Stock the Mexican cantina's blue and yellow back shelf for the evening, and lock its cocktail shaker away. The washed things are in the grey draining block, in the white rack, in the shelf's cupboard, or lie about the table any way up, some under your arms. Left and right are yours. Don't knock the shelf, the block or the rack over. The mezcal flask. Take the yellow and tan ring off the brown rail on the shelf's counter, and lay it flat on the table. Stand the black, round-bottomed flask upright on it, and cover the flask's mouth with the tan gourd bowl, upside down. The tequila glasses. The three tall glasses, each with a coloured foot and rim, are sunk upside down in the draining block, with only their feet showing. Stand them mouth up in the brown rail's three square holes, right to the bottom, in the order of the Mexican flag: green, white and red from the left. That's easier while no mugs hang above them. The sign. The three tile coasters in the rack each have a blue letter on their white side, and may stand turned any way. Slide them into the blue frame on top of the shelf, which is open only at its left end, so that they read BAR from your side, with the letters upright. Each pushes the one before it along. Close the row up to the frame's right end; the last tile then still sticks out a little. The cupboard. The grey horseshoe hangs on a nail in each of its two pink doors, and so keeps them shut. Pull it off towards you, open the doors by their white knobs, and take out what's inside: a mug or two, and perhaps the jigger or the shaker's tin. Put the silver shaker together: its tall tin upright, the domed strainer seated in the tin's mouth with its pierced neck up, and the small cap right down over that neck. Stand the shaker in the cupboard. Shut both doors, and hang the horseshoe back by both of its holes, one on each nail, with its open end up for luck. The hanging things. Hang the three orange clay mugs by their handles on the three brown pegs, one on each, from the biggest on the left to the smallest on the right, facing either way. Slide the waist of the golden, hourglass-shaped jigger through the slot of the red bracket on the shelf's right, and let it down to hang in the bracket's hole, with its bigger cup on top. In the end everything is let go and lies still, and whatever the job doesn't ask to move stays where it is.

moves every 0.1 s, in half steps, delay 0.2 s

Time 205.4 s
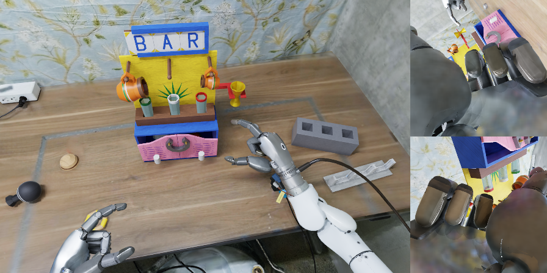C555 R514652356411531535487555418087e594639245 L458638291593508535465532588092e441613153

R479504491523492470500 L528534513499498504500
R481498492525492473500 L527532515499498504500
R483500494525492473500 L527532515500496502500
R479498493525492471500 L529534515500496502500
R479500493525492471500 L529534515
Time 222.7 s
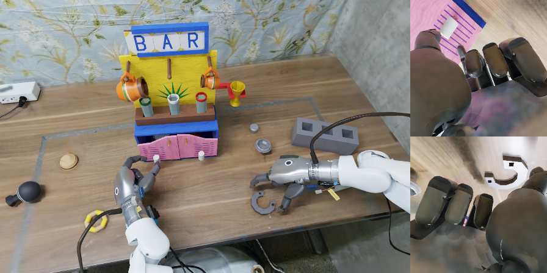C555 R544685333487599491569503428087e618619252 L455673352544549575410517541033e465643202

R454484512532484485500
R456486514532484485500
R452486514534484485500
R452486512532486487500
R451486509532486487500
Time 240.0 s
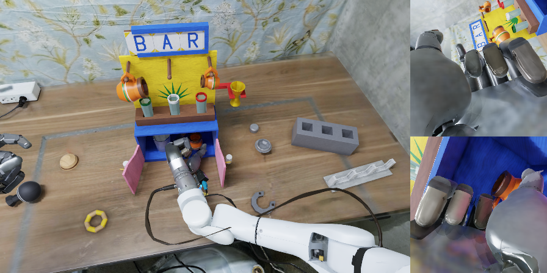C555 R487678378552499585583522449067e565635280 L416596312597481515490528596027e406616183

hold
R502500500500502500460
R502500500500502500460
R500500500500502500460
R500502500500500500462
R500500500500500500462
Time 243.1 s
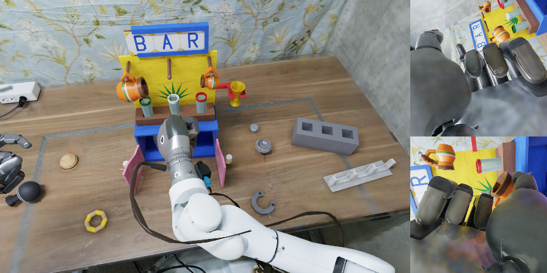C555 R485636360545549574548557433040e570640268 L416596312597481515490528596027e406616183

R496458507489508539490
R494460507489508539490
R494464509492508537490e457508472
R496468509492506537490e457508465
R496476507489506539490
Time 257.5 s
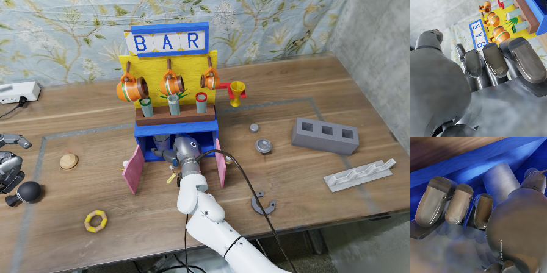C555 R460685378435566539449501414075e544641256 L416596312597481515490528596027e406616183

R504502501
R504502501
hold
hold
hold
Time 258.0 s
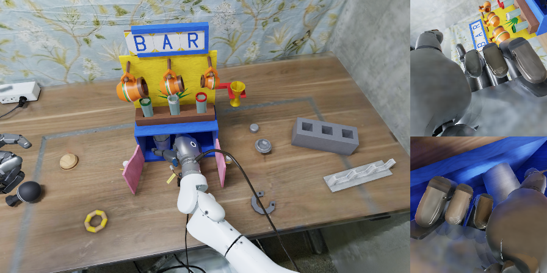C555 R460685378435566539450501414075e544641257 L416596312597481515490528596027e406616183

R502500500500500500460
R502502500500500500460
R500502500500500500460
R500502500500500500460
R500502500500500500460
R500502500500500500460
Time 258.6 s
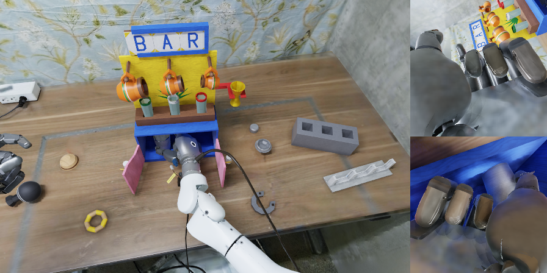C555 R460685378435566539450501414048e544641256 L416596312597481515490528596027e406616183

hold
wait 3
R502496482 L523520507509502498524
R504490464 L544540514517504498524
R502484453 L555554519519506496513
R501486469 L534532512513504497500
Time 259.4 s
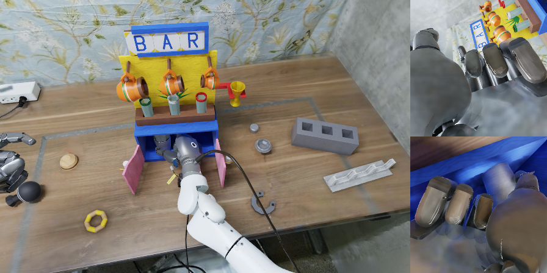C555 R461685375436566539449501414048e545642254 L420599313597481514491522597049e408619184

R501490459 L521518509509502498500
R506492440 L517512506508502500500
R503494441 L515514506
R504494439 L515514506504502499500
R509490434e535508455 L517514506508502502500
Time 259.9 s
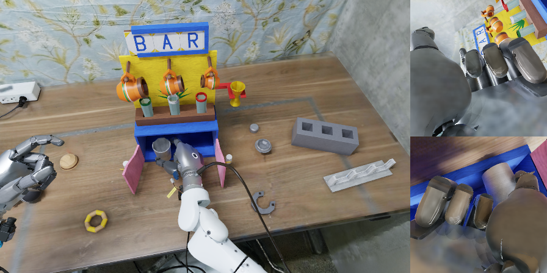C555 R462683362436566538450501414048e550644243 L427605315597478509493513599050e413627190

R508494438500498502490e534506461 L515514506506502499500
R518492440500488500490 L513512507504500499500
R532486442502480500490 L515514507506500499500
R543488438502478500490 L515514506506502499500
R527490461502486502490 L509508504
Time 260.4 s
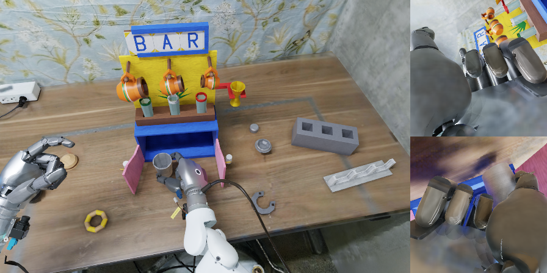C555 R466683349433566534456501410048e560645235 L430608317597478508494509599050e415629193

R529488462502486500490 L509508504504500501500
R536486451502480500490 L513510505506500501500
R548490441502478500490 L515514506506502499500
R533490462502486500490 L509510504
R531488462502486500490 L509510504504502501500
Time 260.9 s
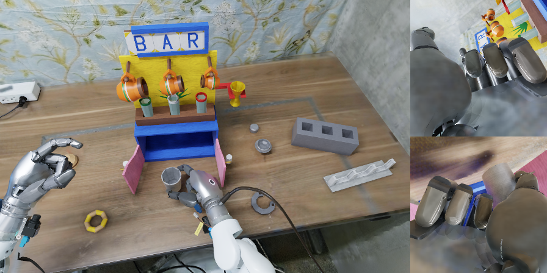C555 R474682336428566522472501404048e578643229 L433611317597478506495504600050e418632196

R536486451502480502490 L513512505506502501500
R548490441502476500490 L517514508
R535492463502486498490 L511508505502500498500
R530492466502486498490 L509508504504500499500
R528492459500482500490 L511510505506500499500
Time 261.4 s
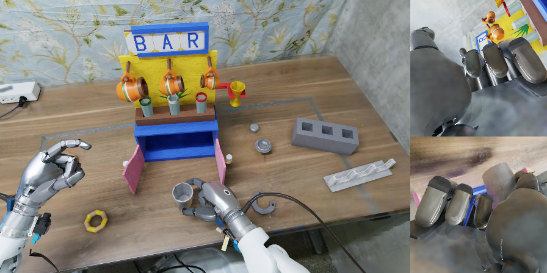C555 R483681324425566510487501401048e596637225 L436614319597477504496501600050e420635200

R534496461500484500490 L513512505
R528494469502488500490 L509508504504502501500
R518494475502490500490 L505506503
R509504488 L507506504
R503510497 L510506502504500501500
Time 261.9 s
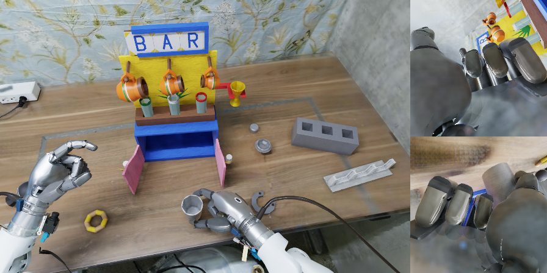C555 R489681316425566502498501400048e604632224 L438616319597477503496498600050e422636202

R500516498 L510506502
R498514498 L507506504
R497510497 L505506503502502498500
R498510500 L505506503
R498510500 L505504503504500501500
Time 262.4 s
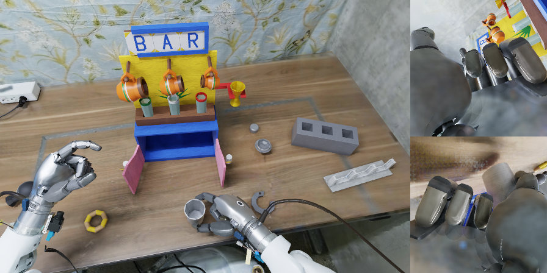C555 R490685315425566501499501400048e605631224 L440618320597477502497495600050e423637204

R498506500 L504502501
Re504498509
R496494499e504498509
R496494499
R496492499
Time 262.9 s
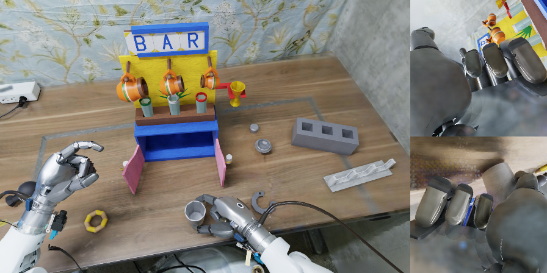C555 R490687315425566501499501400048e605632225 L440618320597477502497494600050e424638206

R496492501
R498494502
R498494502
R498494502
R498494500
R498494500
R498494500
R496494499
R498496500
R498498500
hold
R498504500
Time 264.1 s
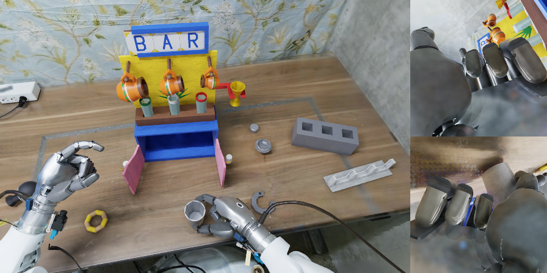C555 R490686315425566501499501400048e605631226 L440618320597477502497494600050e424638206

R498508500
R498512498
R498512498
R498514498
R498514500500500502490
R498510500
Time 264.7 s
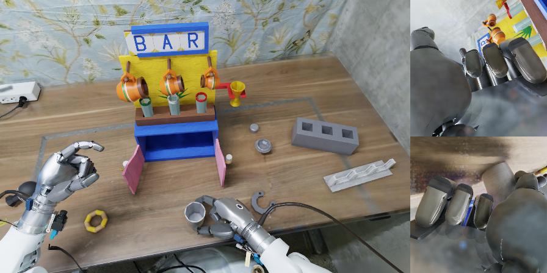C555 R490689315424565502499501400048e605632226 L440618320597477502497494600050e424638206

R500500500
R500500500500500500490
hold
hold
hold
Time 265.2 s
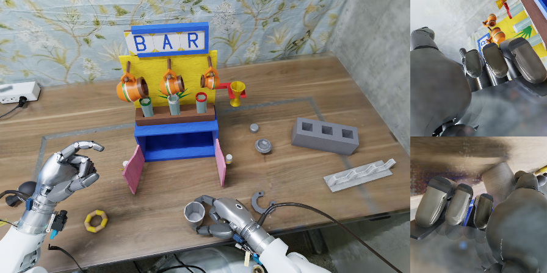C555 R489689315424565502499502400048e604632226 L440618320597477502497494600050e424638206

hold
R500500500500500500530 L501500506498514502500
R500500500500500500530 L499502512495528503500
R518486500500500500524 L494498515497520503500
R535472500 L495498511500510502500
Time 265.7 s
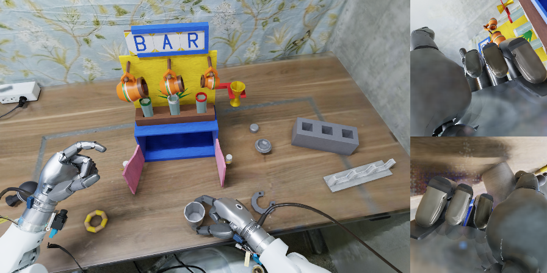C555 R489689315424564502499502400069e606631226 L441619320597478492507496600050e422637209

R556466505502500492500 L499502504498506500500
R566468509501498486500 L499500506498506500500
R559474511501498486500 L497500503
R560480518503498480500 L497498503500504500500
R567486520502498474500 L498500502500506500500
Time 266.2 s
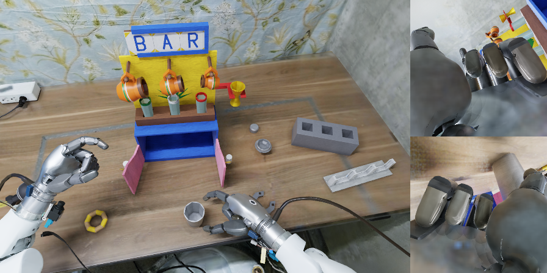C555 R502683317428569501500502400072e614624226 L441619322597479486513496599050e419636215

R566484523502498474500 L497500503
R564484527502496474500 L497500505498504500500e484490509
R565486531502496472500 L497500503498504502500e482488508
R564486535502498474500 L500500502500506502500
R556484544501498476500 L500500502
